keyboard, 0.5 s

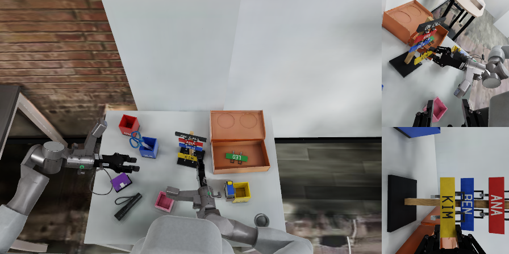R 33 1093 398, -11 29 95, 7 -95 30, 23. L -196 945 329, 88 47 6, 34 -55 -76, 47. Camera 1214, 0 89 45, 100 0 0

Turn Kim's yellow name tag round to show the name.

R> d2 f4 w13 e1 j1 x23 L> r1
